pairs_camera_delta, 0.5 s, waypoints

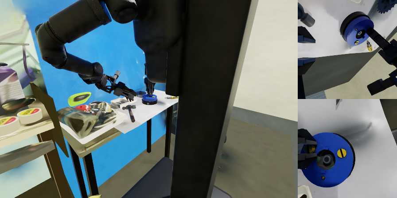R 10 -51 1075, -1 94 35, -85 18 -49, 18. L -105 -23 882, 85 41 34, 52 -49 -70, 29. Camera 393, 0 -94 -35

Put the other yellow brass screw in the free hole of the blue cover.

R: position x=+0 y=+2 z=+1 rotation rx=-0.1 ry=+0.0 rz=+0.0 grip=+11 | L: position x=+1 y=+0 z=+1 rotation rx=+0.1 ry=+0.0 rz=-0.2 grip=+1
